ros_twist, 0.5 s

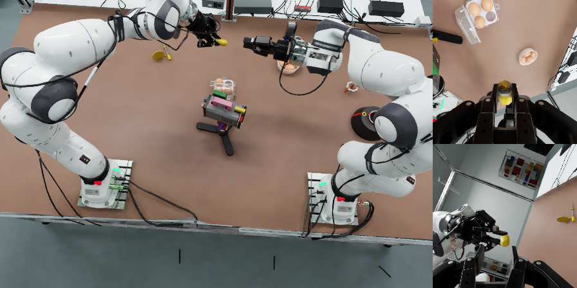R 462 -68 400, 21 98 -2, 33 -9 -94, 46. L 473 47 391, 15 -55 -82, 94 -18 29, 22. Camera -302 10 1276, 36 1 -93, 6 -100 1

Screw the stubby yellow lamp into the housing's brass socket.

right_twist: {linear: {x: 0.000, y: 0.002, z: 0.002}, angular: {x: 0.00, y: 0.01, z: 0.00}}
right_gripper: {position: 0.046}
left_twist: {linear: {x: 0.002, y: -0.038, z: 0.025}, angular: {x: 0.01, y: -0.03, z: 0.00}}
left_gripper: {position: 0.000}
